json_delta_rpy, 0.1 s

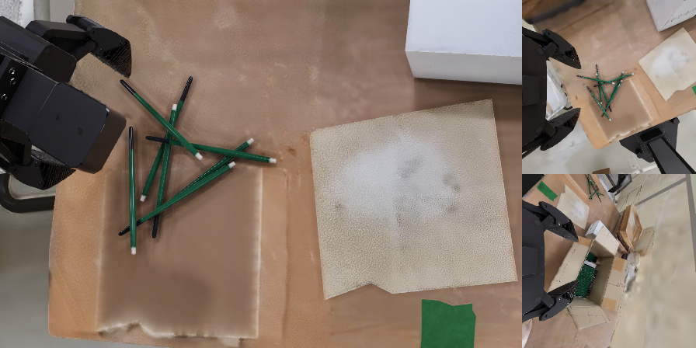R 372 -446 242, 74 30 -60, 38 -93 -1, 92. L 418 149 73, -5 -1 -100, -88 48 4, 92. Camera 297 -207 698, 11 30 -95, 3 -95 -30

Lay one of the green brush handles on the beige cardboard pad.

{"left": {"position": {"x": 3.9, "y": -4.7, "z": -6.8}, "rotation": {"roll": -1.7, "pitch": 0.5, "yaw": -2.5}}}
